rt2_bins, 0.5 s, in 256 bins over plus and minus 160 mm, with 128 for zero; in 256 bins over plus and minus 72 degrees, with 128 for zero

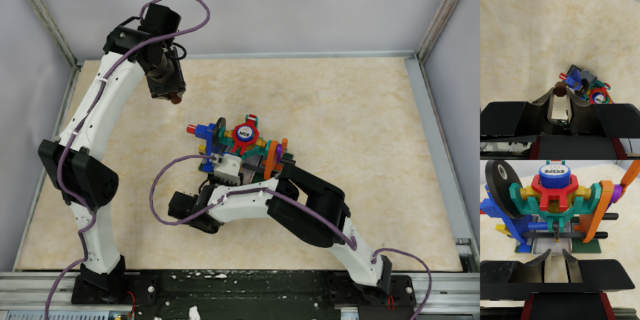R 279 15 60, 91 -32 -28, -33 -95 1, 24. L 419 158 239, 49 1 -87, 19 -98 9, 26. Camera -167 -35 953, 49 4 -87, 1 -100 -4

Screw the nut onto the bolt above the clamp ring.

0 136 127 127 128 127 129 184 128 128 128 128 128 128 255
